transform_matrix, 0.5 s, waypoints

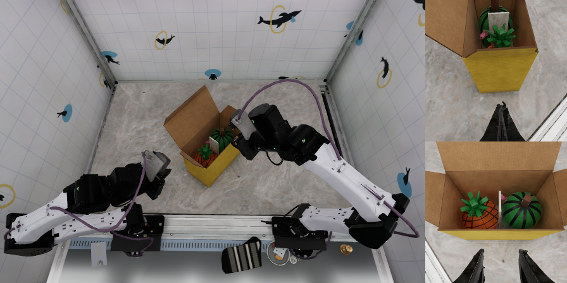R 210 -65 303, 44 53 -72, 77 -64 0, 29. L 118 157 262, 59 -54 -60, -67 -74 1, 0. Camera -165 -14 946, 50 4 -87, 2 -100 -3
right matrix: 0.464 0.769 0.439 0.210 0.554 -0.639 0.533 -0.065 0.691 -0.004 -0.723 0.303; gripper: 0.029
left matrix: 0.454 -0.668 0.590 0.118 -0.396 -0.744 -0.538 0.157 0.798 0.010 -0.602 0.262; gripper: 0.000

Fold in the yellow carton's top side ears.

right matrix: 0.464 0.769 0.440 0.210 0.554 -0.639 0.533 -0.065 0.691 -0.004 -0.723 0.303; gripper: 0.030
left matrix: 0.442 -0.648 0.620 0.123 -0.377 -0.761 -0.528 0.156 0.814 -0.001 -0.581 0.264
